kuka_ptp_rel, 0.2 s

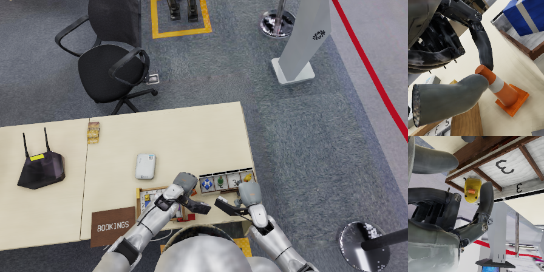R joints -6 -12 33 -83 72 -4 24, 395 -162 79, 21 8 -97, 92 33 23, 30, tips -51 146 34, -14 180 84, -19 120 31, -40 123 35, -59 115 34. L joints -32 -1 -46 -58 -66 -21 6, 426 40 48, 10 6 -99, -84 54 -5, 11, tips 45 -121 80, 40 -141 116, 16 -111 61, -1 -116 67, -23 -112 66. Camera 35 -6 1305, 46 -1 -89, -6 -100 -2

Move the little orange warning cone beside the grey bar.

R: GRIP(33.3)
L: PTP_REL {A1 2.44, A2 2.20, A3 0.71, A4 -13.88, A5 1.31, A6 -10.14, A7 4.28}
L: GRIP(7.8)
